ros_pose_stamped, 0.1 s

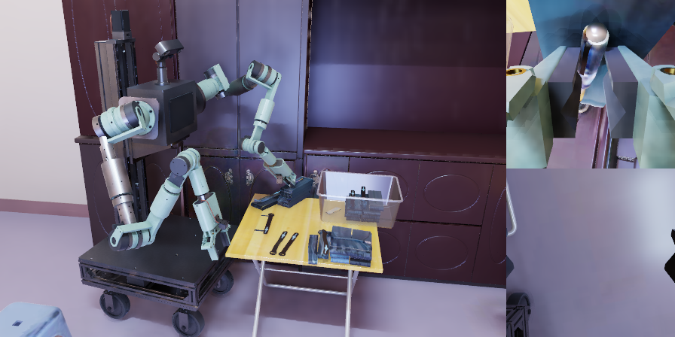R 407 -461 150, 28 1 -96, -2 -100 -1, 75. L 433 293 118, 24 68 -69, -97 16 -18, 12. Camera 932 -1619 905, -32 88 -34, 94 34 0
right_pose: {position: {x: 0.4066, y: -0.4607, z: 0.1504}, orientation: {x: -0.990, y: 0.012, z: -0.144, w: 0.005}}
right_gripper: {position: 0.0754}
left_pose: {position: {x: 0.4331, y: 0.2927, z: 0.1185}, orientation: {x: -0.620, y: 0.680, z: 0.185, w: 0.345}}
left_gripper: {position: 0.0123}

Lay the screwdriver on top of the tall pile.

right_pose: {position: {x: 0.4065, y: -0.4607, z: 0.1503}, orientation: {x: -0.990, y: 0.012, z: -0.144, w: 0.005}}
left_pose: {position: {x: 0.4324, y: 0.2918, z: 0.1182}, orientation: {x: -0.618, y: 0.681, z: 0.181, w: 0.347}}
left_gripper: {position: 0.0000}
